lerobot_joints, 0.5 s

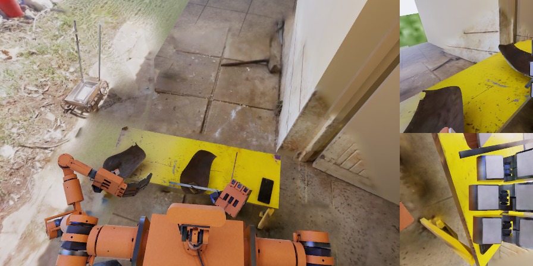R joints 101 -104 -151 -71 -101 94 84, 364 -162 75, 17 -2 -99, -14 99 -5, 9, tips -138 -59 123, -116 -79 119, -85 -97 112, -65 -123 100. L joints -96 -54 -118 86 -106 -135 -21, 401 426 170, 93 -1 -36, 12 -94 31, 121, tips -132 38 143, -217 178 106, -192 209 105, -162 233 93. Camera -133 -17 1412, 55 4 -83, 8 -100 1
{"right_j1.pos": 101.1, "right_j2.pos": -104.1, "right_j3.pos": -150.8, "right_j4.pos": -70.7, "right_j5.pos": -100.8, "right_j6.pos": 93.6, "right_j7.pos": 84.4, "right_grip.pos": 8, "right_thumb_x.pos": -138.2, "right_thumb_y.pos": -59.5, "right_thumb_z.pos": 123.0, "right_index_x.pos": -116.1, "right_index_y.pos": -78.9, "right_index_z.pos": 118.7, "right_middle_x.pos": -84.8, "right_middle_y.pos": -97.0, "right_middle_z.pos": 112.0, "right_ring_x.pos": -64.8, "right_ring_y.pos": -122.8, "right_ring_z.pos": 100.0, "left_j1.pos": -96.4, "left_j2.pos": -53.8, "left_j3.pos": -117.6, "left_j4.pos": 85.8, "left_j5.pos": -105.5, "left_j6.pos": -135.2, "left_j7.pos": -20.8, "left_grip.pos": 100, "left_thumb_x.pos": -131.6, "left_thumb_y.pos": 38.2, "left_thumb_z.pos": 143.0, "left_index_x.pos": -217.2, "left_index_y.pos": 178.5, "left_index_z.pos": 105.8, "left_middle_x.pos": -191.5, "left_middle_y.pos": 208.8, "left_middle_z.pos": 104.6, "left_ring_x.pos": -161.6, "left_ring_y.pos": 233.0, "left_ring_z.pos": 93.1}

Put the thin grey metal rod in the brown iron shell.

{"right_j1.pos": 99.1, "right_j2.pos": -84.9, "right_j3.pos": -144.5, "right_j4.pos": -99.6, "right_j5.pos": -89.7, "right_j6.pos": 59.3, "right_j7.pos": 80.1, "right_grip.pos": 7, "right_thumb_x.pos": -138.3, "right_thumb_y.pos": -59.3, "right_thumb_z.pos": 123.1, "right_index_x.pos": -116.3, "right_index_y.pos": -79.0, "right_index_z.pos": 118.8, "right_middle_x.pos": -84.4, "right_middle_y.pos": -96.7, "right_middle_z.pos": 111.8, "right_ring_x.pos": -64.5, "right_ring_y.pos": -122.5, "right_ring_z.pos": 99.9, "left_j1.pos": -96.4, "left_j2.pos": -53.8, "left_j3.pos": -117.6, "left_j4.pos": 85.8, "left_j5.pos": -105.5, "left_j6.pos": -135.2, "left_j7.pos": -20.8, "left_grip.pos": 100, "left_thumb_x.pos": -131.5, "left_thumb_y.pos": 37.7, "left_thumb_z.pos": 143.2, "left_index_x.pos": -216.7, "left_index_y.pos": 178.2, "left_index_z.pos": 106.3, "left_middle_x.pos": -190.7, "left_middle_y.pos": 208.2, "left_middle_z.pos": 105.4, "left_ring_x.pos": -161.3, "left_ring_y.pos": 232.7, "left_ring_z.pos": 93.5}
